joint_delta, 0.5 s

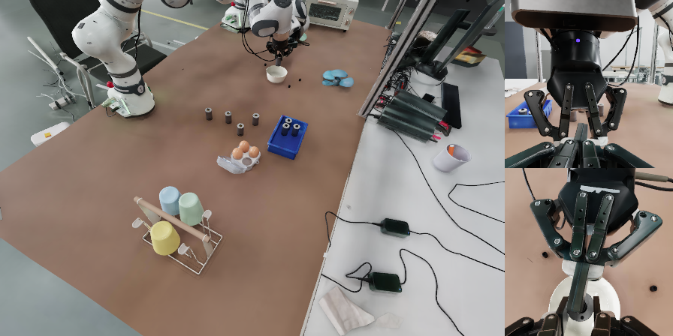R joints 13 43 38 -99 1 151 -61, 466 55 133, -9 49 -87, 98 18 0, 31. L joints -69 45 46 -125 -129 78 147, 465 67 173, -2 -100 -4, -100 2 0, 0. Camera 832 -1083 769, -21 54 -82, 89 45 6

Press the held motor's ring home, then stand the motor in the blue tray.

R500500500501500499501469 L510514488512493494503501
